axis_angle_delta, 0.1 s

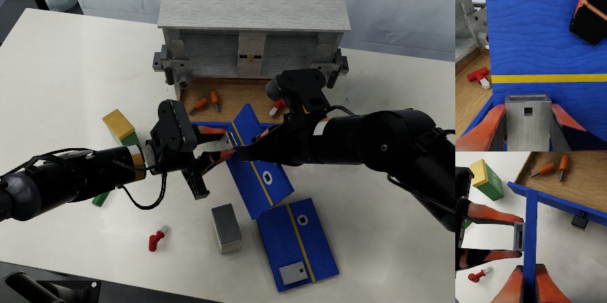R 275 -21 242, 32 58 -75, 52 -77 -37, 8. L 291 41 193, 49 -81 -33, -87 -49 -10, 32. Camera 6 -3 704, 47 6 -88, 14 -99 1

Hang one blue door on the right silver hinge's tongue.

right position: 0.3 0.3 -0.3; rotation: 0.03 -0.09 -1.00 0.5; gripper: 0.0
left position: 0.0 0.0 0.1; rotation: -0.56 0.12 -0.82 0.2; gripper: 1.8
